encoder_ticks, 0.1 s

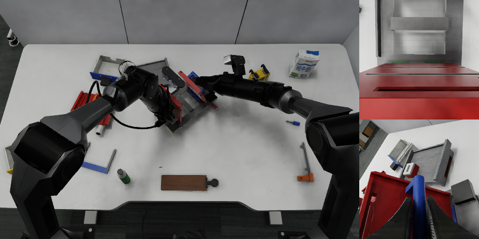R joints 14 121 -71 -75 -46 88, 460 -41 119, 43 82 -37, 51 -56 -65, 13. L joints -31 112 -82 -5 49 24, 369 69 92, 16 -19 -97, -75 -66 1, 32. Camera -14 16 840, 43 1 -90, 2 -100 0
2205,3425,1236,1189,1524,3053,13,1693,3327,1113,1990,2604,2326,32

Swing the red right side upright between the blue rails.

2199,3433,1230,1183,1509,3073,0,1693,3327,1113,1990,2604,2326,0
